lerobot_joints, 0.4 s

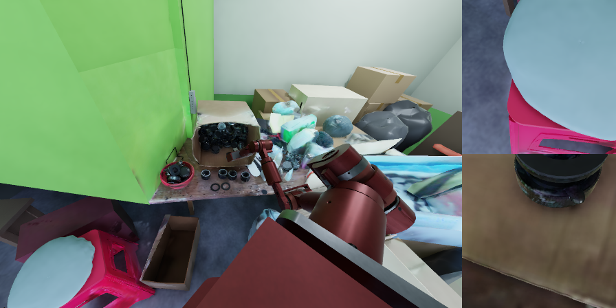R joints 123 -66 -67 -78 15 75 -7, 545 -623 82, 57 -21 -79, -36 -93 -1, 73. L joints 64 89 -74 -78 8 51 -20, 585 409 31, 74 1 -68, 1 -100 -1, 74. Base. Head -47 43. Camera 103 -55 739, 48 -58 -65, -73 -68 7
{"right_j1.pos": 122.6, "right_j2.pos": -66.0, "right_j3.pos": -66.6, "right_j4.pos": -77.8, "right_j5.pos": 14.6, "right_j6.pos": 74.9, "right_j7.pos": -6.9, "right_grip.pos": 99, "left_j1.pos": 63.9, "left_j2.pos": 88.6, "left_j3.pos": -74.1, "left_j4.pos": -77.5, "left_j5.pos": 8.4, "left_j6.pos": 51.5, "left_j7.pos": -20.1, "left_grip.pos": 100, "forward.pos": 0.0, "left.pos": 0.0, "turn_left.pos": 0.0, "pan.pos": -46.5, "tilt.pos": 42.9}

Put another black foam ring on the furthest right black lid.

{"right_j1.pos": 120.8, "right_j2.pos": -67.9, "right_j3.pos": -72.6, "right_j4.pos": -87.1, "right_j5.pos": 21.4, "right_j6.pos": 86.7, "right_j7.pos": -14.9, "right_grip.pos": 100, "left_j1.pos": 63.9, "left_j2.pos": 88.6, "left_j3.pos": -74.1, "left_j4.pos": -77.5, "left_j5.pos": 8.4, "left_j6.pos": 51.5, "left_j7.pos": -20.1, "left_grip.pos": 100, "forward.pos": 0.0, "left.pos": 0.0, "turn_left.pos": -0.1, "pan.pos": -46.5, "tilt.pos": 42.9}
